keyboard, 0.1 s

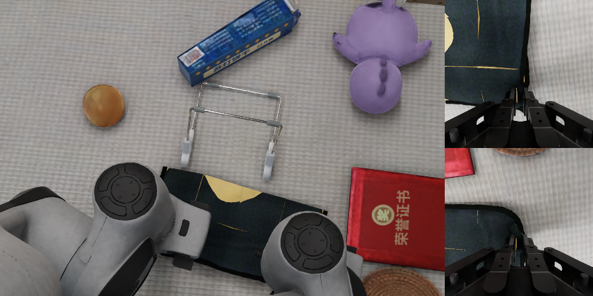R 92 1050 113, -2 100 -1, -26 -2 -96, 9. L -104 1046 172, 1 100 0, -27 0 -96, 9. Camera 1103, 0 96 30, 100 0 0

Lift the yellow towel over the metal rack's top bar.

R> x9 L> r1 x9
